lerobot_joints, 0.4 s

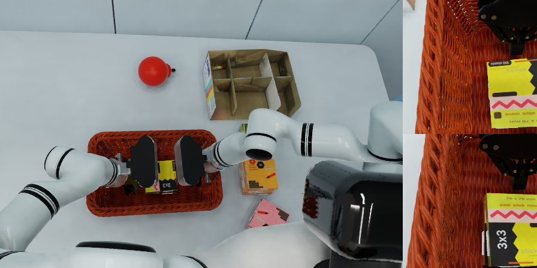R joints 65 122 -152 -54 58 43 -22, 279 91 26, 8 34 -94, 99 4 10, 0. L joints -9 -90 125 88 125 48 -115, 273 204 29, 20 -31 -93, -98 -4 -20, 0. Camera 3 205 928, 39 -17 -91, -9 -98 15
{"right_j1.pos": 65.4, "right_j2.pos": 122.3, "right_j3.pos": -152.1, "right_j4.pos": -53.8, "right_j5.pos": 57.5, "right_j6.pos": 42.9, "right_j7.pos": -21.5, "right_grip.pos": 0, "left_j1.pos": -9.1, "left_j2.pos": -90.2, "left_j3.pos": 125.3, "left_j4.pos": 87.9, "left_j5.pos": 125.2, "left_j6.pos": 48.1, "left_j7.pos": -114.6, "left_grip.pos": 0}

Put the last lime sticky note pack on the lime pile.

{"right_j1.pos": 68.3, "right_j2.pos": 124.0, "right_j3.pos": -152.8, "right_j4.pos": -51.1, "right_j5.pos": 59.6, "right_j6.pos": 41.7, "right_j7.pos": -20.9, "right_grip.pos": 0, "left_j1.pos": -9.6, "left_j2.pos": -92.0, "left_j3.pos": 125.7, "left_j4.pos": 88.6, "left_j5.pos": 128.0, "left_j6.pos": 48.9, "left_j7.pos": -117.0, "left_grip.pos": 0}
